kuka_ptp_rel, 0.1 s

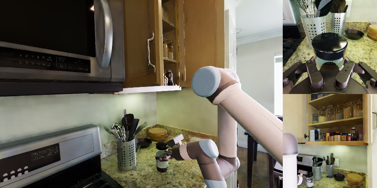R joints -194 -43 133 -244 -77 -6, 604 40 110, 91 0 -42, 0 -100 0, 65. Camera 183 622 493, 69 -72 -4, -72 -69 -4

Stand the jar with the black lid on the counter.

PTP_REL {A1 -0.02, A2 0.50, A3 -0.09, A4 -0.43, A5 0.00, A6 -0.01}
GRIP(25.1)
